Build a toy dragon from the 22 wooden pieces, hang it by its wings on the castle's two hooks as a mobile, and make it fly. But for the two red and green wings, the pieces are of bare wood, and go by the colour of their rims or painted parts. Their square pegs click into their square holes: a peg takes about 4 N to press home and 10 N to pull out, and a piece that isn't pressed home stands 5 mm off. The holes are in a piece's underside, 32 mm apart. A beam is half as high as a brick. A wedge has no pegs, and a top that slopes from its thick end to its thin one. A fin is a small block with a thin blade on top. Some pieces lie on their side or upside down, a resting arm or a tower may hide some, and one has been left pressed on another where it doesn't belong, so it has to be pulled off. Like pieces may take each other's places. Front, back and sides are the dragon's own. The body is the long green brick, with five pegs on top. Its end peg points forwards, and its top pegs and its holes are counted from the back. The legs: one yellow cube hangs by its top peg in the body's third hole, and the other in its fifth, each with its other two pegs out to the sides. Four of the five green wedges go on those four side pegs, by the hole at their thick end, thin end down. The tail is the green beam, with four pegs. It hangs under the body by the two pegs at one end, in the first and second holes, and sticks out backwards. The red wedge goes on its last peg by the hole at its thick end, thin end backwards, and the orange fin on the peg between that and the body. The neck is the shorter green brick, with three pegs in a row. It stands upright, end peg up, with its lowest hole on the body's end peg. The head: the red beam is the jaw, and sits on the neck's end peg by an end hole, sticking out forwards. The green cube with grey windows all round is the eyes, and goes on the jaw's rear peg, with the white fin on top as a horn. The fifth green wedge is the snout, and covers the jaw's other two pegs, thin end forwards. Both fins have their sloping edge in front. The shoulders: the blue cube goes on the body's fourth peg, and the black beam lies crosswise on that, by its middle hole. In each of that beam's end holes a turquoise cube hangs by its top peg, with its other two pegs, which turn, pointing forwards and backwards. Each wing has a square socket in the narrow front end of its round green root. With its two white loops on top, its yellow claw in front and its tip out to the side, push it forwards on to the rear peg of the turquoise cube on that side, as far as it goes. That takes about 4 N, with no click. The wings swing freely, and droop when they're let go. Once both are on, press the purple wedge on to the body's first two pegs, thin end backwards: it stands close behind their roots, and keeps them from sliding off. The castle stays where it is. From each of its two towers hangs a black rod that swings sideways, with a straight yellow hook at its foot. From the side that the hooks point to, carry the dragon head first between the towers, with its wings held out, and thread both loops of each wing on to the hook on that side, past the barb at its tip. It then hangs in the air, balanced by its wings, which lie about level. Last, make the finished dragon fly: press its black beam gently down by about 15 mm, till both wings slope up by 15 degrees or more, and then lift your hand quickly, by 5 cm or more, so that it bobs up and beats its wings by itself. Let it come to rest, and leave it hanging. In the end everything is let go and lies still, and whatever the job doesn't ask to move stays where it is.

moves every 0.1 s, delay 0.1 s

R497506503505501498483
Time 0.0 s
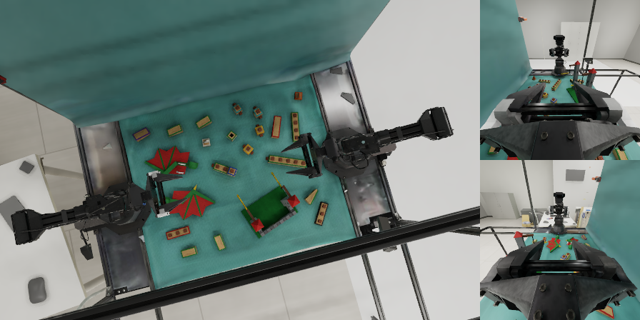C584 R539798279403501475475499597066 L457799257597496525525498403066

R494512506510502496483
R489522513519504492491
R485528517525505489500
R484533525531505485500
R484535529533504483500
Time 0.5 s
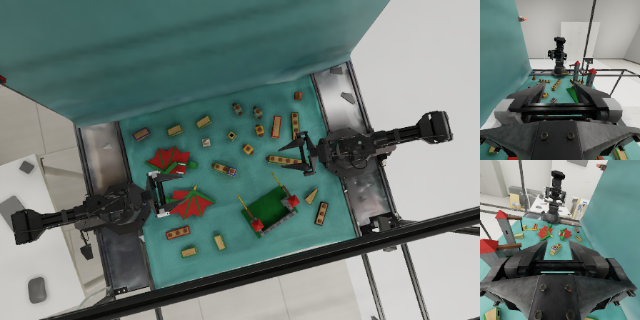C584 R535810285404522484478473594050 L457799257597496525525498403066

R487536535534503482500
R490537537534502481500
R494535540533500479500
R498534542532499477500
R504533545529498475500
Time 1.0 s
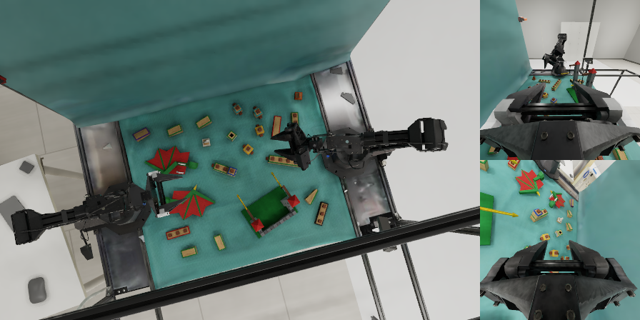C584 R533830302417556507463437568050 L457799257597496525525498403066

R507532547528498474500
R512530548525498473500
R516528548525495472500
R521525549523494470500
R525524549521493469500
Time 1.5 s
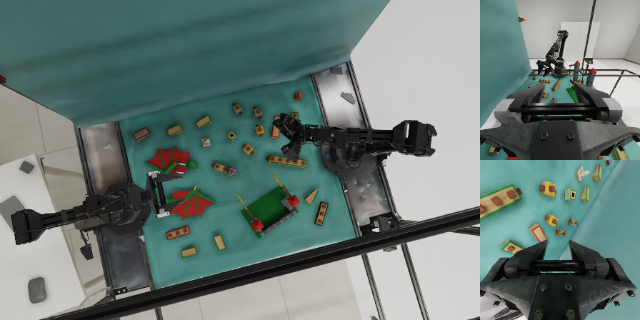C584 R541848323448580531429440537050 L457799257597496525525498403066

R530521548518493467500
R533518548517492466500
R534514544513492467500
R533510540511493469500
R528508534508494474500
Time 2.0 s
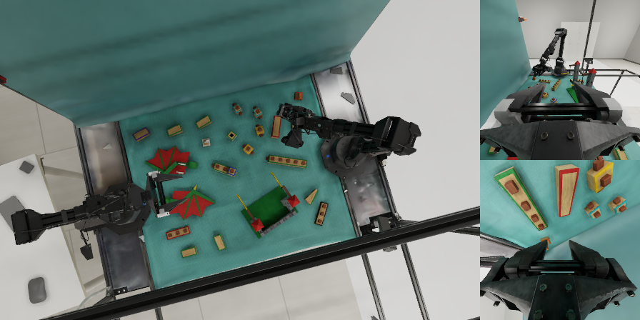C584 R557858343489588546403480516050 L457799257597496525525498403066

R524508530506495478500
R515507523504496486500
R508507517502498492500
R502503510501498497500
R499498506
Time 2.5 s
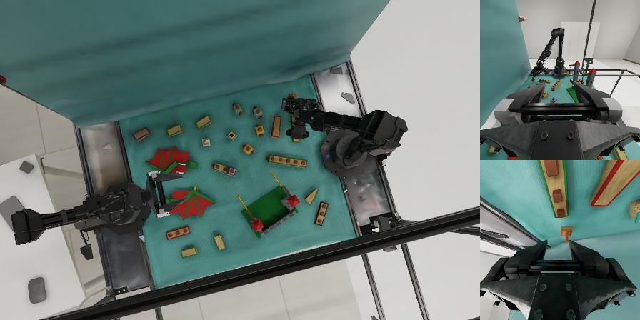C584 R565864351507587549401501511050 L457799257597496525525498403066

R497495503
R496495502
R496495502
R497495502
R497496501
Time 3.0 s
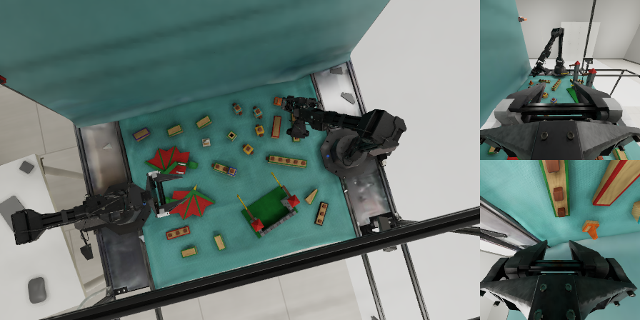C584 R565863352506587549401501511050 L457799257597496525525498403066

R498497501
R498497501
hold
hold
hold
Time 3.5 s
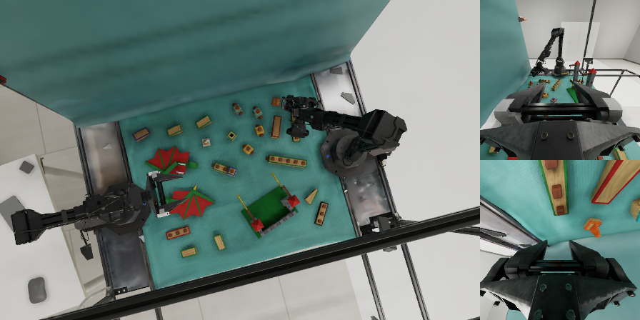C584 R564863352506586550401501510050 L457799257597496525525498403066

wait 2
R493494499501501500500
R486489499501502500500
R473480494500504501500
R464476489500505500500
R458490484499506500500
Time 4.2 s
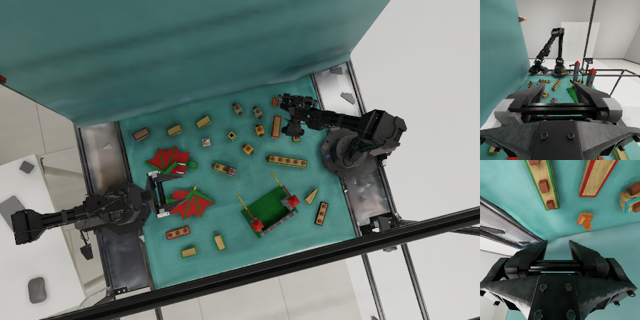C584 R556856351507586551401499515050 L457799257597496525525498403066

R456505483499506499500
R463517486499505500500
R472521490500504499500
R483520496
R490517500
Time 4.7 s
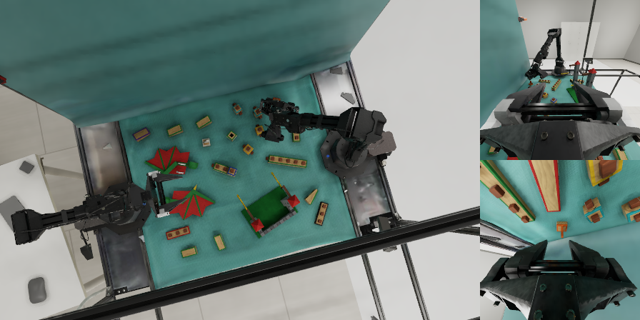C584 R542861347512586550402501522050 L457799257597496525525498403066

R495511501
R498505500
R499502500
hold
hold
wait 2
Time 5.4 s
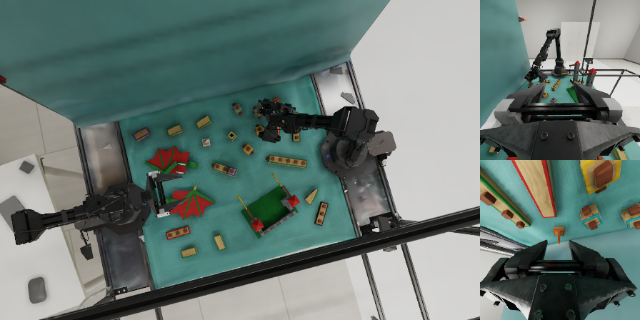C584 R541864347512586550402501522050 L457799257597496525525498403066

hold
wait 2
R501509504499501501500
R502518509
R504525513
R507526516
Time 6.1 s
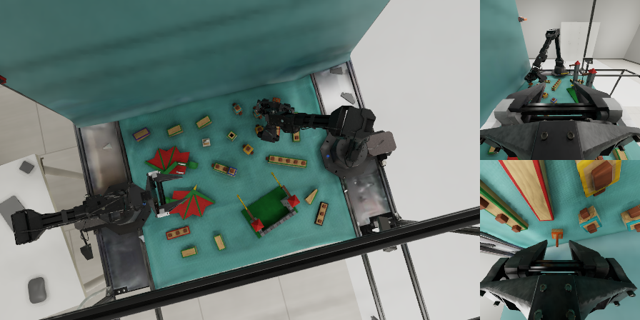C584 R540868349510586549403499522050 L457799257597496525525498403066

R508522513
R509518509
R509512505
R508507502
R507503500
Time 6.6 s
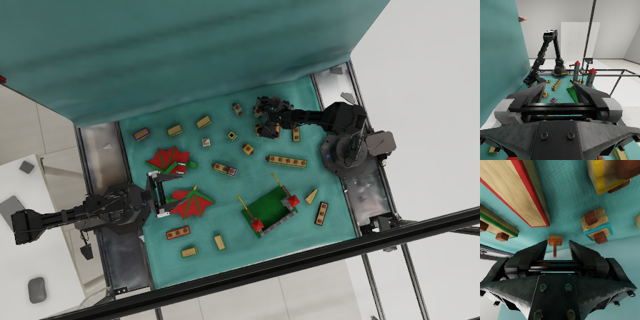C584 R540874353510586549403498522050 L457799257597496525525498403066

R508503499
R508503500
R508503500
R506502500
R504501500
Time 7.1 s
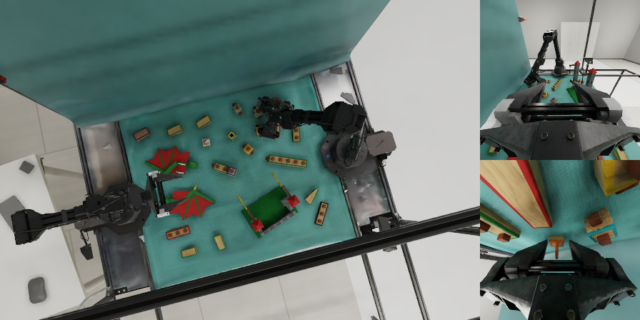C584 R542875353511586549403500523050 L457799257597496525525498403066

hold
hold
R500500500500500500460
R499499500500500500460
R499499500500500500464
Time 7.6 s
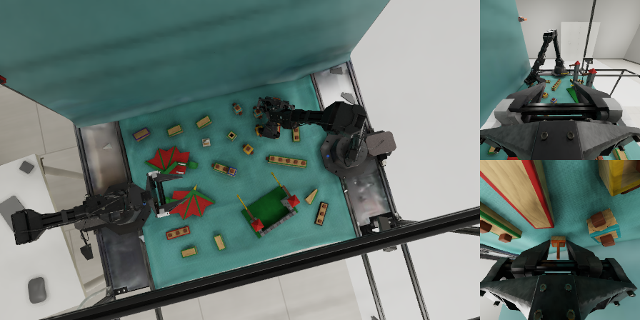C584 R542875353512586549403500523030 L457799257597496525525498403066

R500500500500500500471
R500500500500500500471
R500500500500500500471
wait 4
R500490500
R500479500500501501490
R506472498499512504490
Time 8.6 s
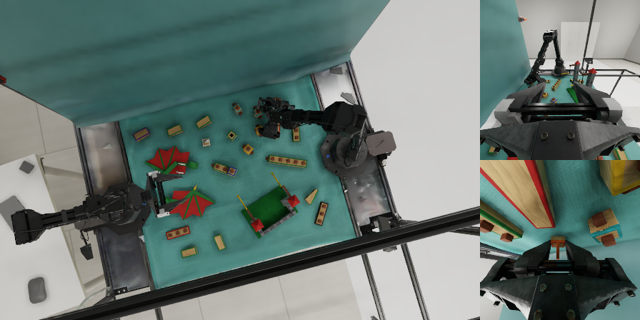C584 R543873353513587548403501524030 L457799257597496525525498403066

R511470495498522507490
R517476492497532510490
R518482490497537511490
R518487487497539510490
R519489484497539509490
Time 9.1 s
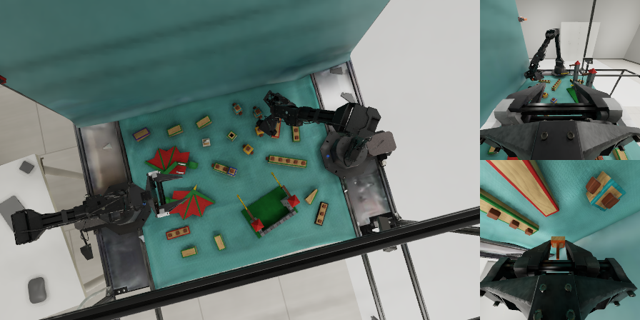C584 R551865348523590536425492566030 L457799257597496525525498403066

R517489482497539508490
R517489480496539508490
R517489477496539506490
R517490476496540505490
R515491475495540504490
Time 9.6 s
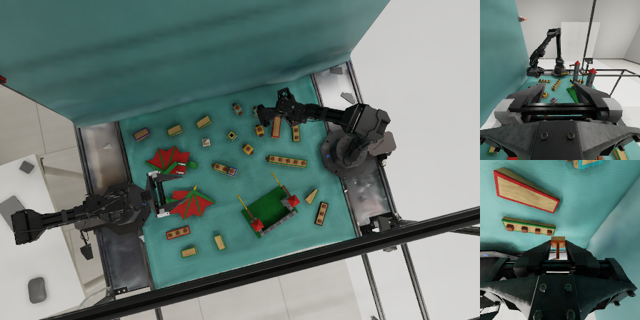C584 R559861340529594516478491597030 L457799257597496525525498403066

R513491477495540503490
R510494480494540502490
R508497484494539501490
R504499488494539500490
R503500489494540499490
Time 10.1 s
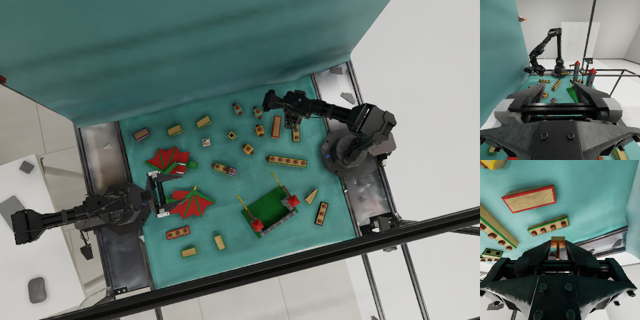C584 R564859332529595490540498592030 L457799257597496525525498403066

R500500492493540499490
R498501493493539498490
R496500495492539497490
R494499496492539497490
R492499498492537497490
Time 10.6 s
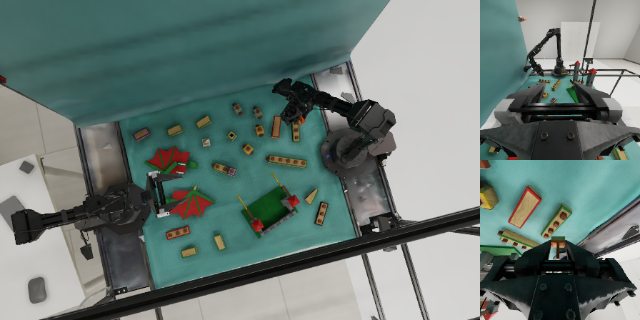C584 R565859329519591464586502550030 L457799257597496525525498403066

R491499499492534497490
R491502501493528497490
R491506502494523497490
R492511502496515499490
R493515502498509500490
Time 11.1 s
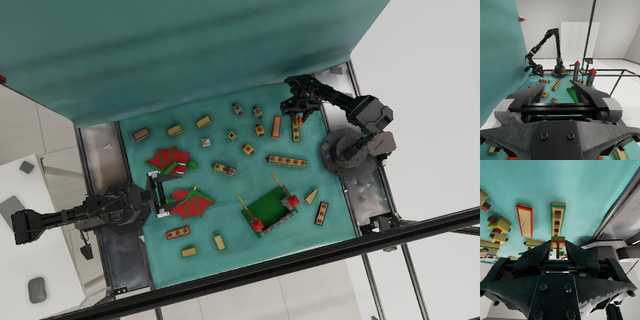C584 R563861328506587450599500511030 L457799257597496525525498403066

R495511501499505500490
R498506500
R500503499
R499502499
R499502499
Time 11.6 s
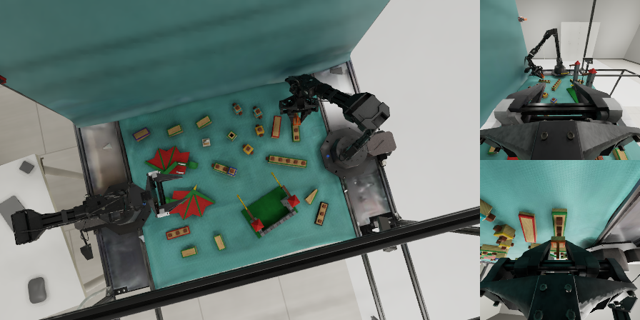C584 R562864329504586450600500507030 L457799257597496525525498403066

R500502498
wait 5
R501507501
R501514503
R501512503
R501508502
